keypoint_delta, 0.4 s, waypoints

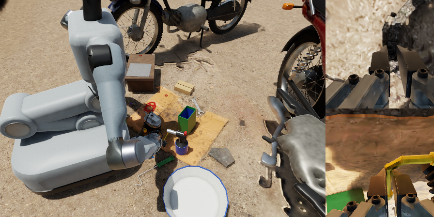R 4 1076 774, 24 73 63, -87 -13 48, 7. L -477 1081 1421, 0 100 0, 100 0 9, 10. Camera 1109, 0 71 71, 100 0 0

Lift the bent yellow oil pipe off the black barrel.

R501512500493500504505501498 L499512500492499498512500500
